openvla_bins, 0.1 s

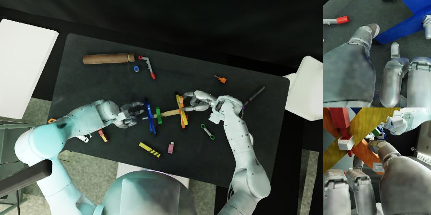R 95 -7 1176, -89 41 20, 15 69 -71, 23, tips -48 -80 197, -46 -112 198, -27 -79 96, -7 -82 91, 12 -87 82. L -92 1 1220, 92 -29 26, 1 69 72, 36, tips -53 72 196, -51 117 196, -26 78 96, -7 82 92, 11 86 82. Camera 1287, 0 -4 -100

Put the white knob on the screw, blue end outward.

128 128 128 128 128 128 0 128 128 128 128 128 128 128 128 128 128 128 128 128 128 128 128 125 126 138 125 138 105 128 128 128 128 128 128 128 128 128 128 128 128 128 128 128
